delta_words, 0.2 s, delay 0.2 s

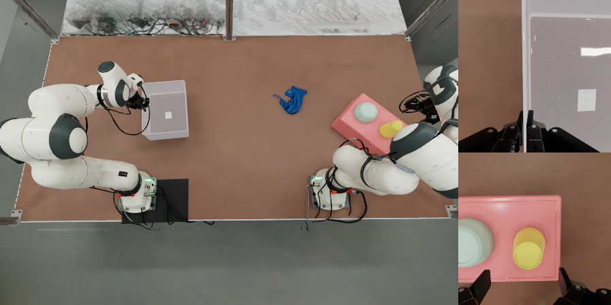R 867 967 441, -2 100 -4, 73 -1 -68, 84. L -465 1115 555, 7 100 -3, 99 -7 11, 7. Camera 1238, 0 96 27, 100 0 0

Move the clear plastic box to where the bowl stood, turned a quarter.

R right 0 tipaway 0 L right 14 down 30 near 5 tipaway 2 ccw 3 close 7
